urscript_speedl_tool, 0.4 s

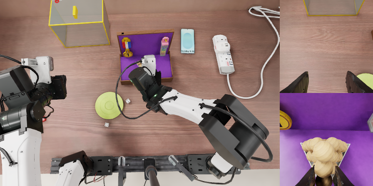R 23 696 327, -4 59 81, 100 -1 6, 19. L -285 557 228, -3 72 70, 100 0 5, 44. Camera 785, -1 95 30, 100 1 0

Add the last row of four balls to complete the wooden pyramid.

speedl(in_tool([-0.001, 0.004, 0.021, -0.02, -0.01, 0.00]), a=5) # right
rq_move(238) # right
speedl(in_tool([0.000, 0.000, 0.000, 0.00, 0.00, 0.00]), a=5) # left
rq_move(138) # left
